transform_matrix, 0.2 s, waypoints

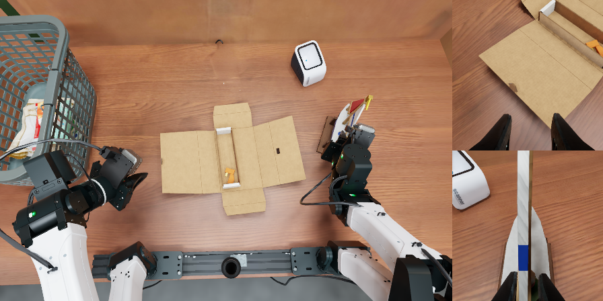R 331 -317 106, 84 -35 -41, -39 -92 -1, 15. L 216 236 190, 54 -45 -71, -64 -77 0, 27. Camera 60 30 793, 33 -1 -95, -3 -100 0
right matrix: 0.378 -0.387 0.841 0.331 -0.168 -0.922 -0.348 -0.317 0.911 -0.010 -0.413 0.106; gripper: 0.015
left matrix: 0.541 -0.644 0.541 0.216 -0.457 -0.765 -0.454 0.236 0.706 -0.002 -0.708 0.190; gripper: 0.027

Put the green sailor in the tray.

right matrix: 0.374 -0.390 0.842 0.322 -0.169 -0.921 -0.351 -0.312 0.912 -0.011 -0.411 0.106; gripper: 0.011
left matrix: 0.541 -0.644 0.540 0.216 -0.457 -0.765 -0.455 0.236 0.706 -0.001 -0.708 0.190; gripper: 0.028
